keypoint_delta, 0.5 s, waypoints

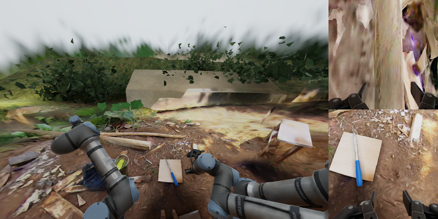R 219 928 333, 1 98 20, 97 -5 22, 51. L -730 1228 766, 1 100 7, 21 -7 97, 78. Camera 1169, 2 72 69, 100 -3 0

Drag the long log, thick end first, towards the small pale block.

R500500501504499498495500497 L501501501492502461509497541
